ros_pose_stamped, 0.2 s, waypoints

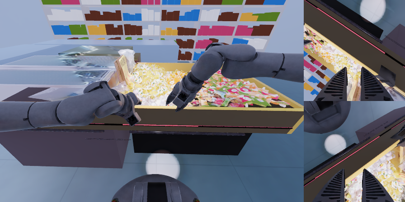R 421 -86 223, 44 23 -87, 40 81 42, 53. L 421 113 228, 79 -13 -60, -25 83 -50, 41. Base. Camera -119 26 610, 84 0 -55, 0 -100 0
right_pose: {position: {x: 0.4212, y: -0.0861, z: 0.2231}, orientation: {x: 0.252, y: 0.933, z: 0.174, w: 0.191}}
right_gripper: {position: 0.0525}
left_pose: {position: {x: 0.4209, y: 0.1134, z: 0.2281}, orientation: {x: -0.232, y: 0.865, z: -0.182, w: 0.406}}
left_gripper: {position: 0.0407}
base: {forward: 0.0000, left: 0.0000, turn_left: 0.000}

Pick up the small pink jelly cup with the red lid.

right_pose: {position: {x: 0.4212, y: -0.0862, z: 0.2231}, orientation: {x: 0.253, y: 0.932, z: 0.174, w: 0.191}}
right_gripper: {position: 0.0535}
left_pose: {position: {x: 0.4210, y: 0.1133, z: 0.2282}, orientation: {x: -0.231, y: 0.865, z: -0.183, w: 0.406}}
left_gripper: {position: 0.0414}
base: {forward: 0.0100, left: -0.0011, turn_left: 0.001}
